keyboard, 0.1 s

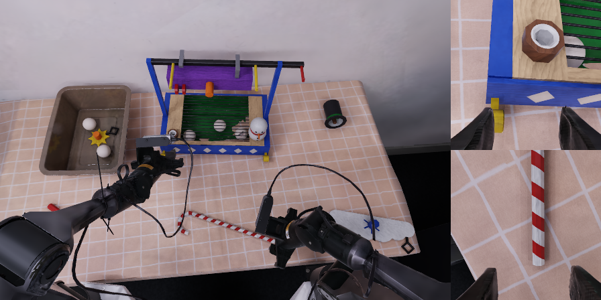R 147 792 119, -17 98 5, 31 0 95, 42. L -160 778 359, 17 68 72, 98 -21 -4, 42. Camera 856, 2 90 43, 100 -2 0

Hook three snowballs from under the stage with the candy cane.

R> x1 L> a1 f2 s2 j1
